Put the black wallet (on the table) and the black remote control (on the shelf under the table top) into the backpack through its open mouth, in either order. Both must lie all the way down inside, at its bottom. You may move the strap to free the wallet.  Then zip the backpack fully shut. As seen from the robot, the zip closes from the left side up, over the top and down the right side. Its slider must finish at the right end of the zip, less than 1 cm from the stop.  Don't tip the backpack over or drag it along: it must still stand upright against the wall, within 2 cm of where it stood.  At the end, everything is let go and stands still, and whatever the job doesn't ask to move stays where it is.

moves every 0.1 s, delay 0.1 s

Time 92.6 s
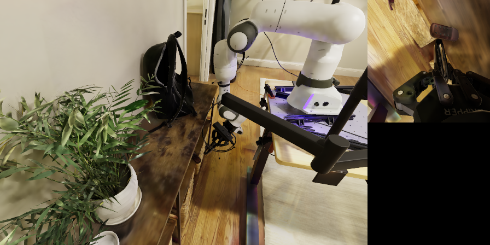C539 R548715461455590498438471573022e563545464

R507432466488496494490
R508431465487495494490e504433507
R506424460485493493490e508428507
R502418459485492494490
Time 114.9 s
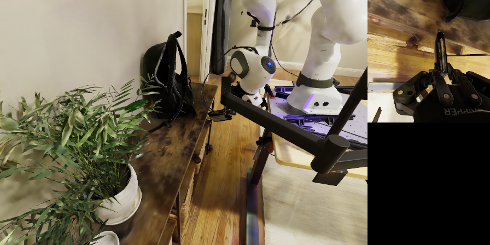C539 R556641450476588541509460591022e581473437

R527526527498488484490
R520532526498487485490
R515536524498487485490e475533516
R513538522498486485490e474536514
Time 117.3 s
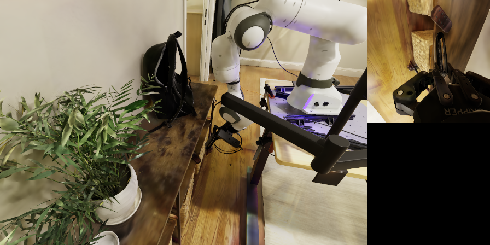C539 R548703464459583538416450521022e555536430

R467504480510473504490
R463502478511473504490
R460501477511475502490e506510461
R461500479510478500490e507508464
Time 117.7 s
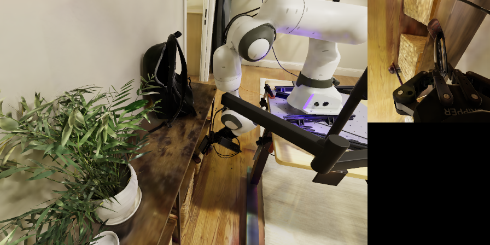C539 R538707458445577533417445490022e557543421

R465499483508482499490
R477498489506488498490
R482498495505492495490
R486498499504494493490
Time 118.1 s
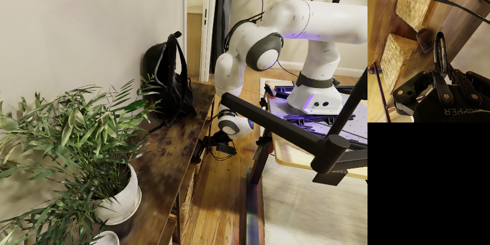C539 R529708453440574529420445474022e559546413

R485497500504495493490
R486497500503496494490e500496497
R488497499502497494490
R491497498502497494490
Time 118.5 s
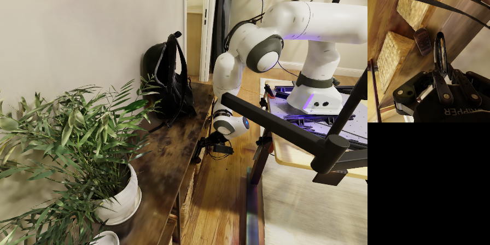C539 R525709453442576529419450469022e559547413

R492497497502497495490
R492497497502496495490
R493496498502497495490
R496495499501498496490
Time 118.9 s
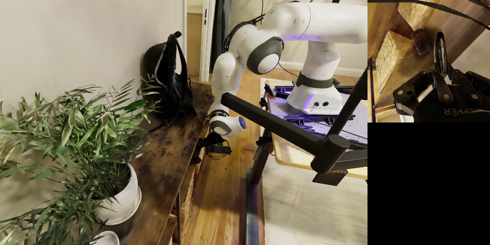C539 R522710452443577528419453466022e559547412

R498494499501499497490
R500494500
R501494500
R501494500
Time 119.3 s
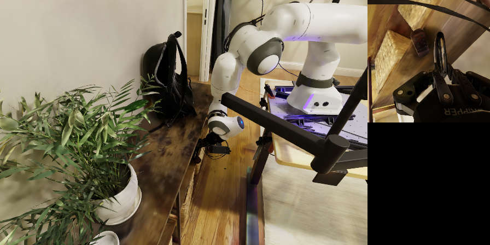C539 R521710452444578528419454464022e559548412

R501493500
R500493500
R500493499
R500493499
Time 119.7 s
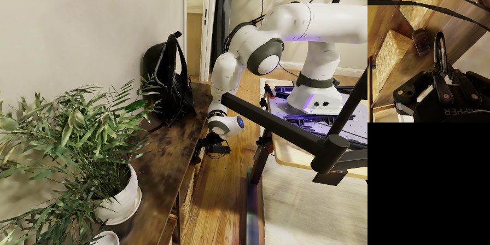C539 R521710452445579528418456464022e559548412

R500494499
R501495500
R503496501
R504498501
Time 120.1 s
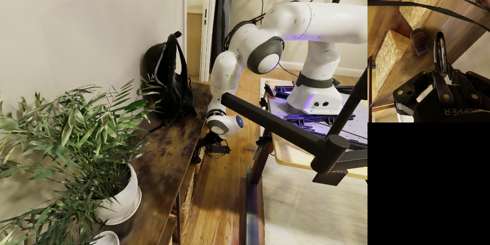C539 R520709451445579528418456464022e559547412

R503499501
hold
hold
hold
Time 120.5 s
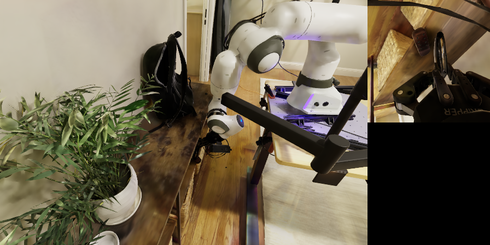C539 R521708452446579528418456464022e559546412

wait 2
R496506501
R493511503
R491517505
R490522508499501501490
R494522514499503500490
R499521518499505500490
R502518519499507499490
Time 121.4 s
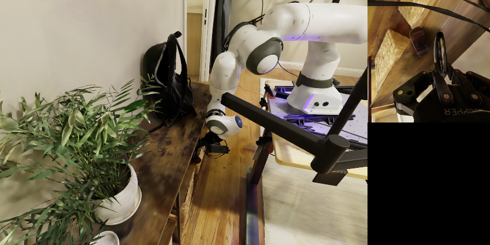C539 R519710454445578529418455465022e559548414

R504515518499508499490e499512522
R504513516499508499490e499510521
R504512515499508498490
R503511511499506498490
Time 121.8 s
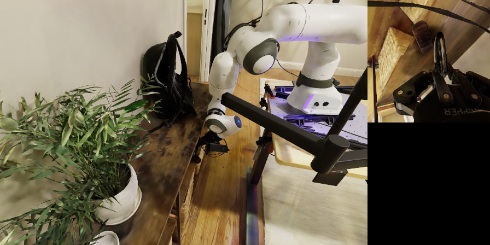C539 R520712458446578532416455469022e559549417

R503510509499506498490
R503510508499506498490
R503510507499506498490
R503510508499506498490
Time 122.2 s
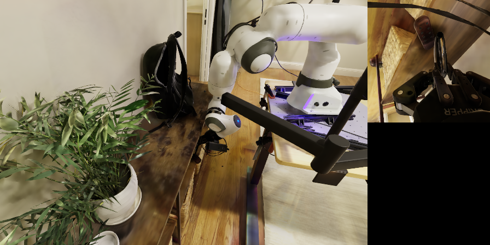C539 R521712461448578534415455474022e558550420

R503510510499506499490e500507518
R503510510499505499490e499506519
R502510508499504499490
R501509506499503499490
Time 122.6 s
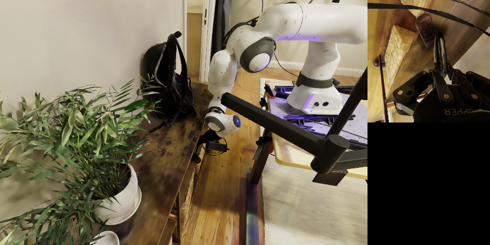C539 R522712463450579536413455477022e558550422

R499508503
R498507500
R498507499
R498507500
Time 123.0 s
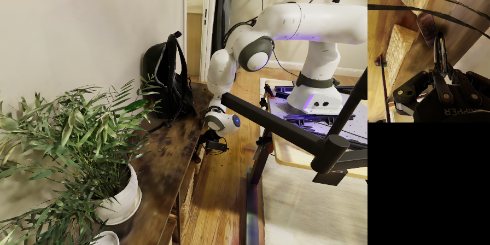C539 R523712464450579536413455478022e558550424

R499507501
R501507502
R502506502
R502505501
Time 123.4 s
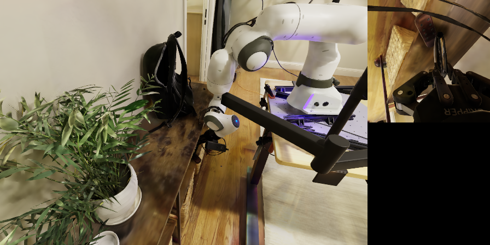C539 R522713464450579536413455479022e558550425

R503504500
R503503499
R503502499
R503502499
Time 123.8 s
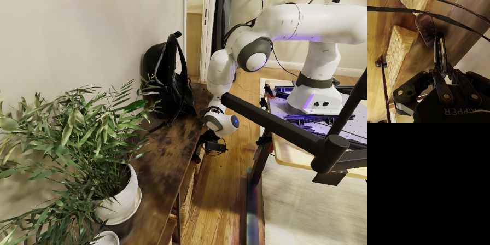C539 R522714464451579536413456479022e558551425

R503502499
R503502499
R502502499
R502502499
R502502499
R502501499
R502501499
R502501499
R502501500
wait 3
R498494496
R495486492
R493485483
R490485475
R487485468
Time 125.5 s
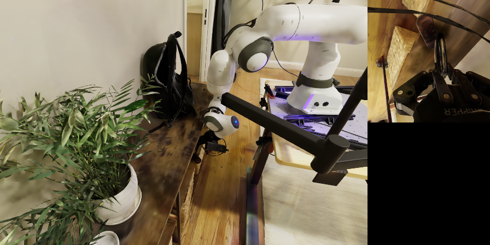C539 R522714462452580537412457479022e558551424

R484486463
R485493467
R486500473
R491502486
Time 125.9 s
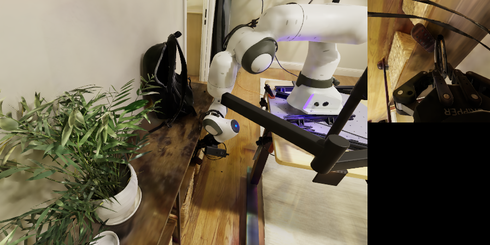C539 R521714453453580537412457479022e558550419

R496504496e499503508
R499502504e498500511
R500500509
R502499512
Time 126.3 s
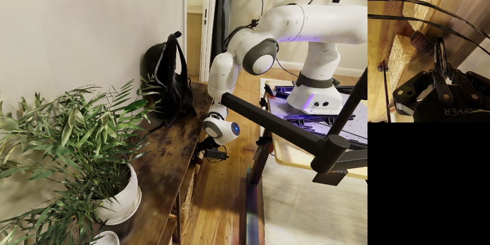C539 R521715450452580536412457479022e559551418

R504499515
R504499515
R506499516
R507498516500501502490
